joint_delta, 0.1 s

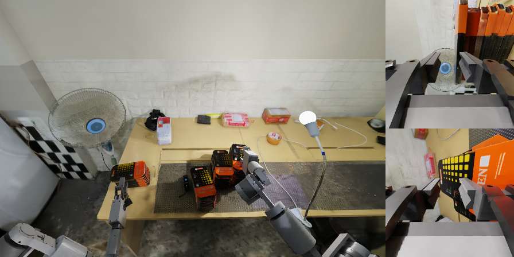R joints 113 -99 -102 -85 149 -65 -43, 685 -270 229, 79 -11 -61, -60 12 -79, 33. L joints 67 81 17 -53 43 104 -62, 569 352 150, 99 16 0, 1 -5 -100, 33. Torso joints 147. Base. Camera 103 0 920, 76 0 -65, 0 -100 0

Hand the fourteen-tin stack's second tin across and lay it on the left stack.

R495502488488502489507501 L493498498507497488499501 B500500500
